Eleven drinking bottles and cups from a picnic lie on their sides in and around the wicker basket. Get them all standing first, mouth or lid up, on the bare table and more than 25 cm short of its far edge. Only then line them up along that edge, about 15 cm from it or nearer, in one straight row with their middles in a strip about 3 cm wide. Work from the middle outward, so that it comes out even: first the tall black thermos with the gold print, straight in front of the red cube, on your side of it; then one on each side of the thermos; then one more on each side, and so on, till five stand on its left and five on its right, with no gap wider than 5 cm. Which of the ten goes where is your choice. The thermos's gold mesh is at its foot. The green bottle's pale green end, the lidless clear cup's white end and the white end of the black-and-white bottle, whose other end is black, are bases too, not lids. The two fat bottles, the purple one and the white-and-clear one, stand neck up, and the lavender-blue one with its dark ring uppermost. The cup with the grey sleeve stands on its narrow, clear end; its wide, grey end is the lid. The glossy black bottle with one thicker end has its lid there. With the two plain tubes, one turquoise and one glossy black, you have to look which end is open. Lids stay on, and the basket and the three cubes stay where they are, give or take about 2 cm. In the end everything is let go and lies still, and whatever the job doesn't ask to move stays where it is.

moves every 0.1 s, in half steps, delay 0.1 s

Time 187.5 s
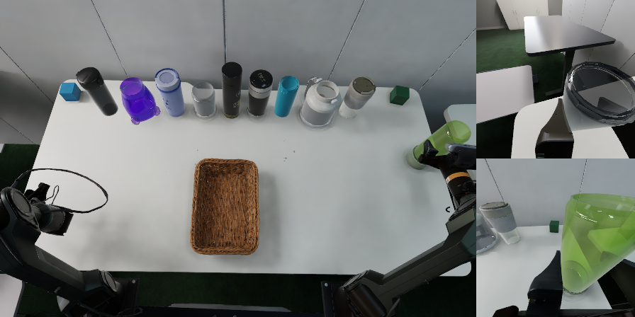C564 R664700359515533593599501484072 L347706310418551526531501595062

hold
R498486499 L501472503500502500490
R498470499 L501446503
R494458504500498500490 L504444530495514498490
R491448509502496501490 L505454553491524496490
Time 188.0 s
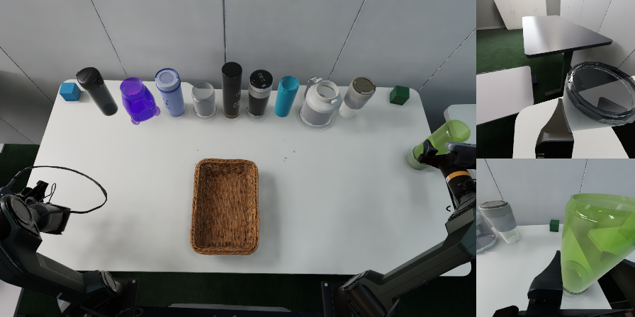C564 R663700359515535592599500484072 L347701311419551528533501594062

R485448524504494502490 L509474572489530495490
R481450538504492500490 L512484580489532495490
R477454547504492500490 L515488585492532494490
R475456550505492498490 L516490588492532494490
R478458549507492499490 L517494589490532493490
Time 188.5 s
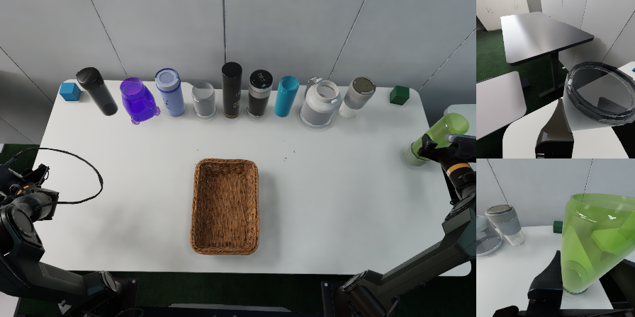C564 R660696363512539591599502486072 L348696325427556540550504587062

R480460550507492499490 L517500589489532495490
R480464550506494501490 L517502589489530495490
R480472550504494500490 L518502587490528493490
R481478548504494500490 L518500587492530494490
R481482548504494500490 L518500587492530492490
